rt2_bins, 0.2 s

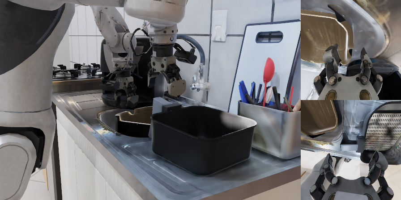R 343 -192 153, 9 9 -99, 18 -98 -8, 117. L 354 132 46, 1 -5 -100, -49 87 -5, 63. Camera -90 -913 320, 46 86 -22, 88 -47 0

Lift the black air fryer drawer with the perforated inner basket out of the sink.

0 128 128 128 128 128 128 11 128 128 128 128 128 128 124
